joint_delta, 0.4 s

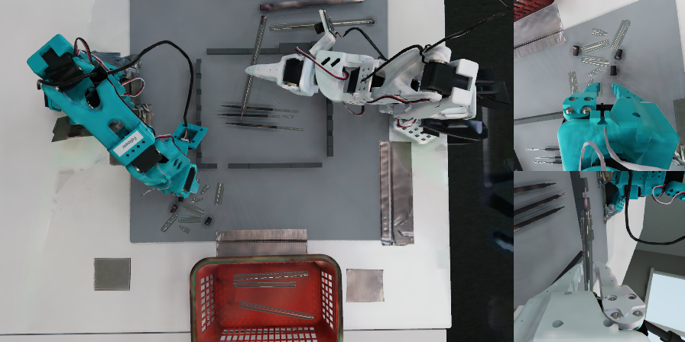R joints 12 -16 79 -40 3, 37 8 68, 15 91 -39, 6 38 92, 8. L joints 54 -20 52 40 36, -138 94 27, -23 -19 -95, 20 95 -24, 14. Camera -117 -19 865, 1 2 -100, 5 -100 -2

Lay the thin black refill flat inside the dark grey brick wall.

R500500500500500492 L382269609492366505
